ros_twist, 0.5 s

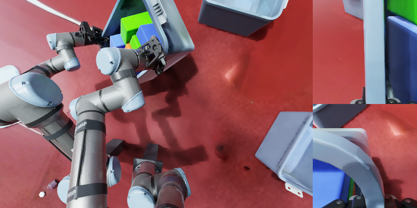R 604 -170 535, 29 -46 -84, -84 -54 0, 16. L 780 186 302, 42 -67 -61, -85 -53 0, 17. Camera 428 -198 1190, -4 5 -100, 11 -99 -6

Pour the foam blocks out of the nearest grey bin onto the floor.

right_twist: {linear: {x: 0.042, y: 0.011, z: 0.037}, angular: {x: -0.11, y: -0.08, z: 0.18}}
right_gripper: {position: 0.000}
left_twist: {linear: {x: -0.004, y: 0.010, z: 0.010}, angular: {x: -0.11, y: -0.08, z: 0.19}}
left_gripper: {position: 0.000}
